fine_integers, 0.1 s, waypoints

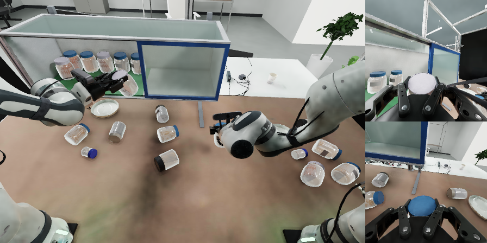R 477 -179 182, 83 -5 -55, 5 -99 15, 70. L 560 312 408, 76 -64 11, -65 -75 8, 73. Camera -144 34 822, 71 -1 -71, 2 -100 3
47731,-17858,18209,26673,1742,14226,7049,55998,31157,40769,16967,-5511,18448,7260

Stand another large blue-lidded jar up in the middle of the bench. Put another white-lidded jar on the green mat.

48171,-14138,19164,26225,1492,16072,5971,61496,32214,41656,18075,-4937,18718,6234
